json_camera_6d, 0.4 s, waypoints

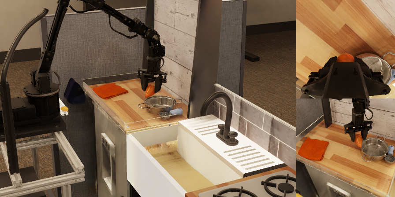R 10 -35 1407, -5 93 35, 92 18 -35, 31. Camera 543, 1 -93 -37
{"arm": {"position": [0.010, -0.035, 1.407], "rotation": [0.390, -0.308, 0.868, 0.920, 0.180, -0.350], "gripper": 0.031}}

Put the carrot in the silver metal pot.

{"arm": {"position": [0.038, -0.022, 1.362], "rotation": [0.589, -0.293, 0.753, 0.808, 0.232, -0.542], "gripper": 0.012}}
